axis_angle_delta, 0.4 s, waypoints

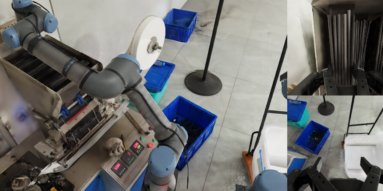R 373 -278 521, 49 1 -87, 2 -100 0, 88. L 311 965 519, 10 26 -96, -33 -90 -28, 46. Camera -536 168 1212, 69 17 -70, 24 -97 0

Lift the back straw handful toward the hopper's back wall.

left position: 0.0 0.6 0.0; rotation: 0.92 -0.15 0.36 0.5; gripper: 0.6
